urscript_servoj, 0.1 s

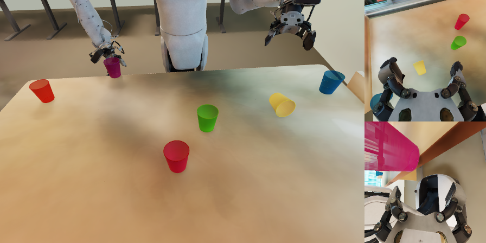R joints -135 -29 48 -79 -23 -36 -54, 28 -334 -29, 75 44 -49, -5 -70 -71, 119. L joints 108 -80 -123 -134 51 -30 -60, 361 343 249, 81 -23 -54, -28 -96 -1, 120. Camera 992 1 552, -71 -1 -70, 2 100 -3
servoj([-2.3547, -0.4998, 0.8411, -1.3849, -0.3943, -0.6233, -0.9364]) # right
rq_move(3) # right
servoj([1.8935, -1.4019, -2.1430, -2.3440, 0.8826, -0.5266, -1.0444]) # left
rq_move(0) # left

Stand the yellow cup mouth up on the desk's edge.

servoj([-2.2844, -0.6690, 0.9448, -1.2629, -0.3642, -0.7886, -0.7323]) # right
rq_move(1) # right
